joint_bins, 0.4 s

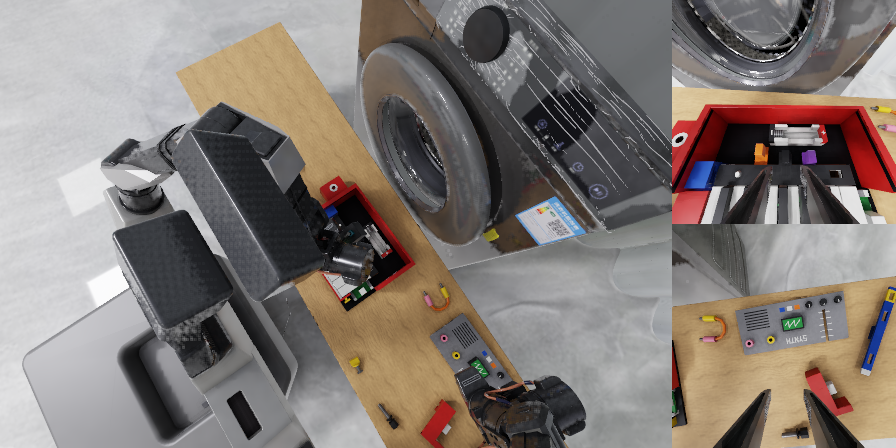R joints -13 96 -60 31 6 -3, 295 -387 473, 0 1 -100, -17 -99 -1, 26. L joints -62 127 -77 4 44 -47, 293 -17 424, 52 -1 -86, 0 -100 1, 20. Camera 186 -105 1167, 13 19 -97, 83 -56 0

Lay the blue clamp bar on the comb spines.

94 152 108 129 141 113 93 128 128 128 128 128 128 62
